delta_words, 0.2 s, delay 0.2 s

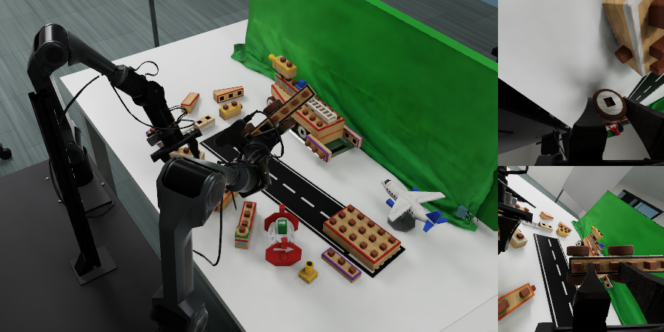R 27 804 1008, 9 22 97, 72 -69 9, 45. L -160 947 1039, 43 84 -33, 85 -26 46, 51. Camera 994, 0 67 74, 100 0 0

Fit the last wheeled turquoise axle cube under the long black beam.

R right 0 close 45 L right 3 up 8 tipnear 1 cw 1 tipright 1 close 41
